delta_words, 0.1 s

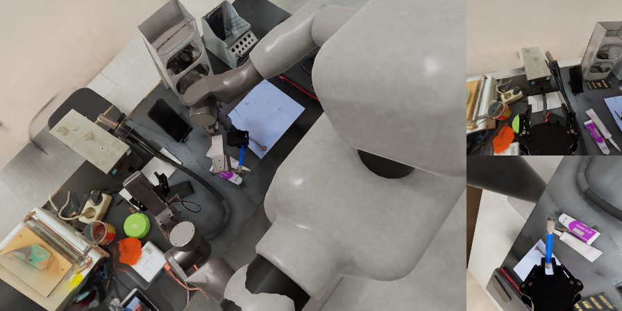R 24 1010 360, 42 91 -8, -91 42 1, 15. L -238 881 200, -53 56 64, 76 -2 65, 70. Camera 1112, 0 95 31, 100 0 0

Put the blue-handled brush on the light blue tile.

R right 15 up 6 away 19 tipaway 2 cw 20 tipright 3 close 15
